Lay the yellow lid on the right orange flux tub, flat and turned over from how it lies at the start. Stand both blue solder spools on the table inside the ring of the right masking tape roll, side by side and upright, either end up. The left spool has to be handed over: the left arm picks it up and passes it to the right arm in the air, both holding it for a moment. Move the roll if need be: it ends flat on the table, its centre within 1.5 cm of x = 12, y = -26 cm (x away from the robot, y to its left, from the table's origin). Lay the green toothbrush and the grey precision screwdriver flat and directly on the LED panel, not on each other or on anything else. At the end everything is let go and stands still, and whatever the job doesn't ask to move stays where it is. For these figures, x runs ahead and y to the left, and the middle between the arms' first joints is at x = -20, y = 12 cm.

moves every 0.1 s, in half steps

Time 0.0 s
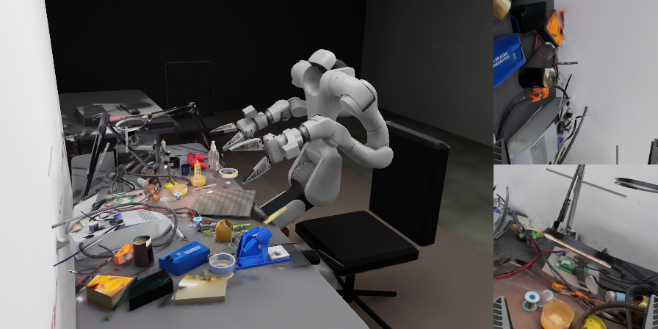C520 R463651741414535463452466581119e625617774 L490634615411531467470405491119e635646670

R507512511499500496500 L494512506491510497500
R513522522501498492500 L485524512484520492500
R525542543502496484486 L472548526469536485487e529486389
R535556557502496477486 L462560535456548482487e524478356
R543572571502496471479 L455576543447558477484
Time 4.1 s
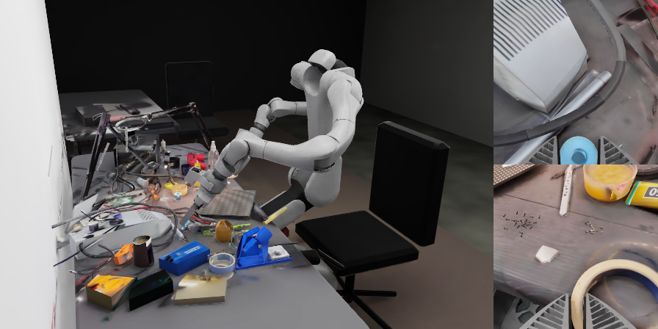C520 R482703772455578458432501574011e605630799 L440698636444581518529498596032e559609594

L500500500500500500489
R501492503
R501480503
R488484493 L500480500
R476494483 L500460500
R460496475 L505428517507498498490
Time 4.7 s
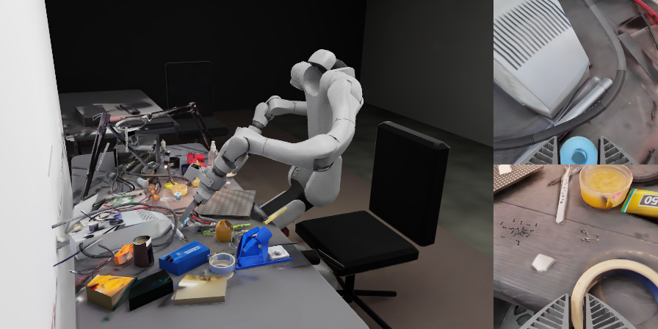C520 R479701771455579458433500574011e602632801 L440692635444581518528498596032e560608593

R451498470 L507406528514496497490e499460485
R460508475 L517426576540492495490e509476486
R474516484 L521446607562486493490
R489512496 L529466621572482490490
R494504500 L534478625572482488490
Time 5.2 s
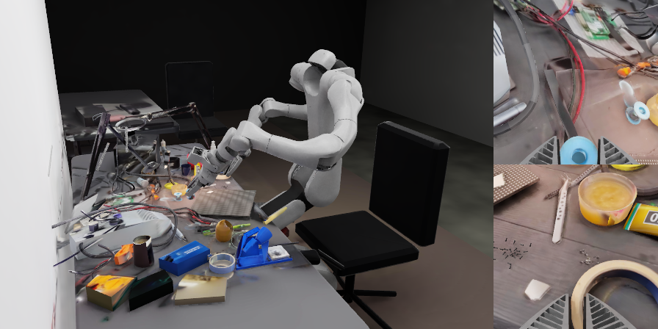C520 R473703767455578457432501574011e595637801 L444675659444568547517454587032e564608592

R497502501502500501517 L535480627573482486490
R497502501502500501517 L536476630575484487490
R508482507500502500515 L536472636577484487490
R516462514 L538472637575484487490
R510442495477510487505 L538470637577484487490
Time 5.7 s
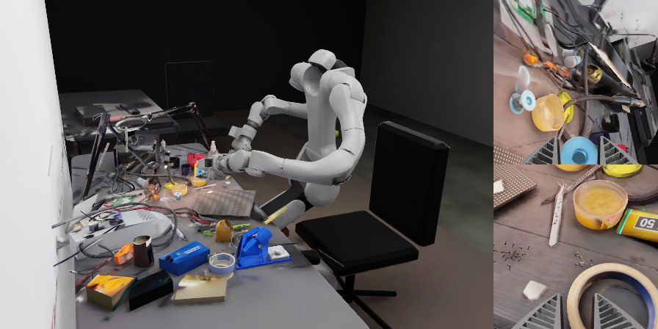C520 R473699769454578458433500574026e595637801 L450667688440537571501412547032e575623597

R500430470453520477505 L538468637579484488490e559606577
R478420456438530471508 L534472625571484487490e555600588
R468416446431534467506 L534470619566486488490
R463414442427534465509 L525474590550490492490
R467404445418540457507e455470571 L519482564536494494490
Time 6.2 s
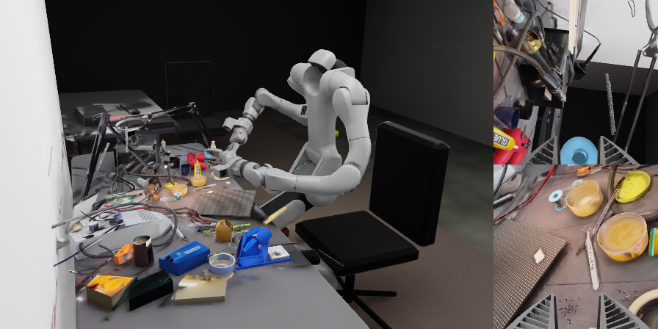C520 R472685757460563434453548574038e580644802 L457659718432498574491401489032e586644616

R463380438400548447509e468474554 L507492528518496496490
R456358433386556438507e494468551 L504500512508498496490
R449342435379560435508e521458548
R445338442373564429506e543456539
R447360459385560431505e549460530
